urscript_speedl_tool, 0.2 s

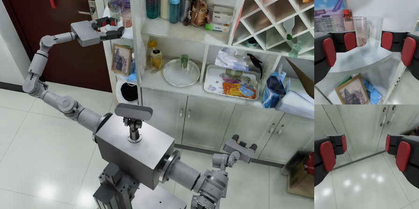R 592 1838 1019, 43 65 63, 83 0 -56, 106. L -231 1266 1527, 84 19 51, 52 5 -86, 34. Base. Head 22 28. Camera 1315, 0 81 59, 100 0 0

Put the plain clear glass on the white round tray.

speedl(in_tool([0.000, 0.000, 0.000, 0.00, 0.00, 0.00]), a=5) # right
rq_move(0) # right
speedl(in_tool([0.061, -0.003, -0.013, 0.00, 0.00, 0.00]), a=5) # left
rq_move(196) # left
set_base([0.000, 0.000, 0.00])
set_head([0.00, 0.00])
